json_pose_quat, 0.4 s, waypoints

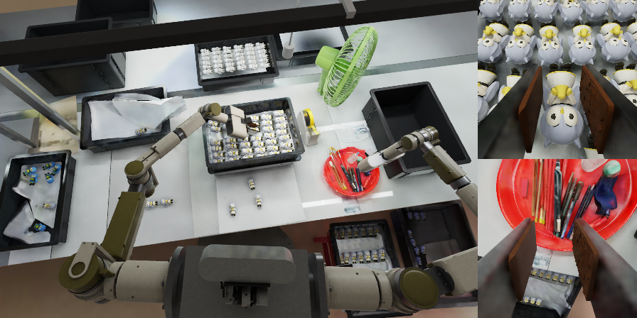R 448 -506 202, 8 3 -100, 40 -91 0, 27. L 661 -35 141, 11 -74 -67, -99 -15 0, 27. Camera 40 7 1273, 38 3 -93, 3 -100 -2
{"right": {"position": [0.448, -0.506, 0.202], "rotation": [0.008, -0.978, -0.206, -0.042], "gripper": 0.027}, "left": {"position": [0.661, -0.035, 0.141], "rotation": [0.266, 0.694, -0.593, 0.310], "gripper": 0.027}}

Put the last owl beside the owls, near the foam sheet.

{"right": {"gripper": 0.028}, "left": {"position": [0.662, 0.096, 0.205], "rotation": [0.262, 0.695, -0.591, 0.314], "gripper": 0.014}}
